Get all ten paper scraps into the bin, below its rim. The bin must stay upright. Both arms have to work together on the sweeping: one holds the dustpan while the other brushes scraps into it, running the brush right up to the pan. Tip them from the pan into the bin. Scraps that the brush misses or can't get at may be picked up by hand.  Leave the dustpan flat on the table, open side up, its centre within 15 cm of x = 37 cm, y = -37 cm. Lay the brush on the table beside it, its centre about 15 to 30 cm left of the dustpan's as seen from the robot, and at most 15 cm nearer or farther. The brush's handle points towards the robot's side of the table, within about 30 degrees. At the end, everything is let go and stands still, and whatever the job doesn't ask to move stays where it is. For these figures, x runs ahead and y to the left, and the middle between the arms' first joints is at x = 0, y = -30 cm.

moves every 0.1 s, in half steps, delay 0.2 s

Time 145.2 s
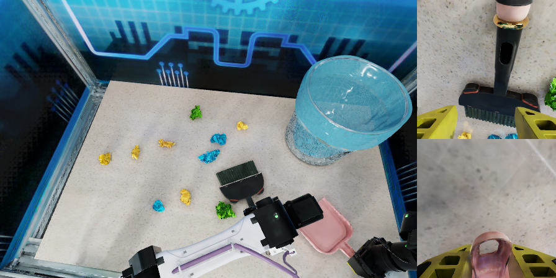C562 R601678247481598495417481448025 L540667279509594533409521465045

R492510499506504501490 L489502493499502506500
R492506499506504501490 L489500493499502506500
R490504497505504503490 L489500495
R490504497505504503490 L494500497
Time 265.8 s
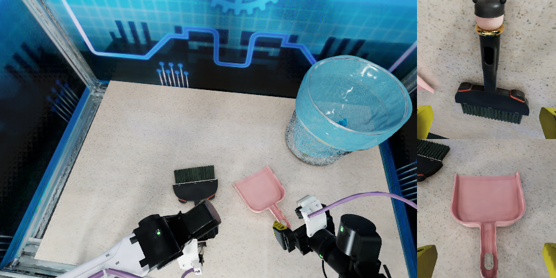C562 R556656274465569563589502546089 L491662271516594531403520489089

R501494476488500502500 L489474491
R502490486494500501500 L495474497
R501484490 L500472498
R499482494 L502472500
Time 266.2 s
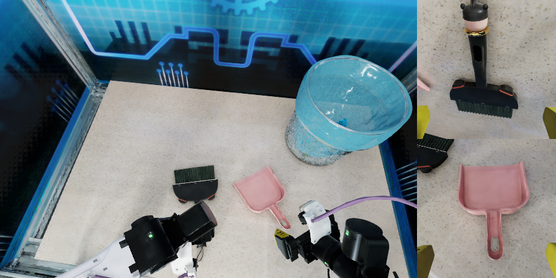C562 R556655270465573559589505546092 L487660269513595529402517488092

R499482496 L502474500
R499488496 L502482500
R500494498 L500490498
hold
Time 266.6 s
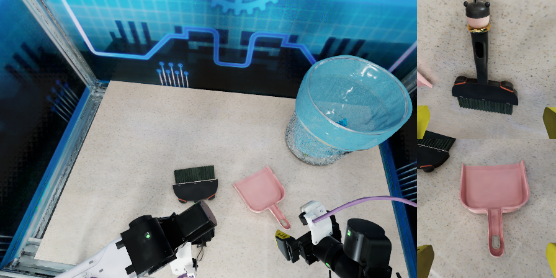C562 R556654269465574558589506546092 L487657269513595530402517489092

hold
hold
hold
hold
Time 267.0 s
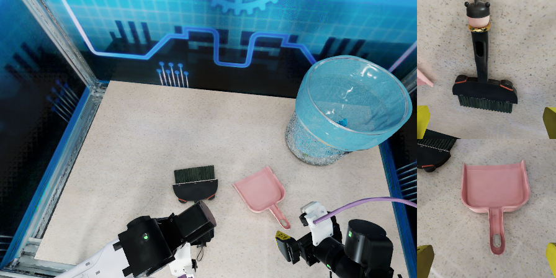C562 R556654268465574558589506546092 L487657269513595530402518488092

hold
hold
hold
hold
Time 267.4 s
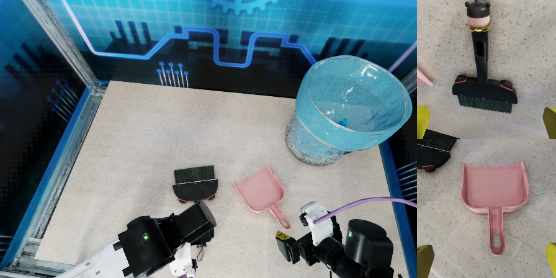C562 R556653268465574558589506546092 L487657269513595530402518488092

hold
hold
hold
hold
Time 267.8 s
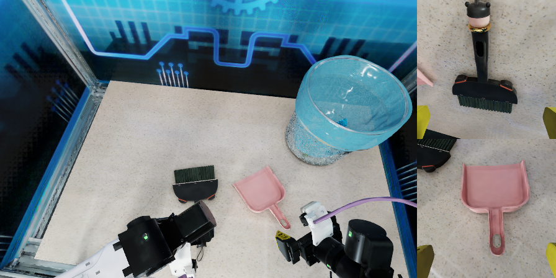C562 R556653269465574558589506546092 L487657269513595530402518488092

hold
hold
hold
hold
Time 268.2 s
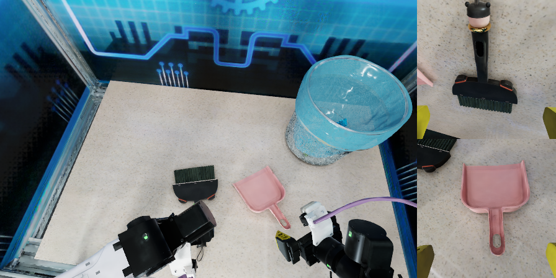C562 R556653269465574558589506546092 L487657269513595530402518488092

done
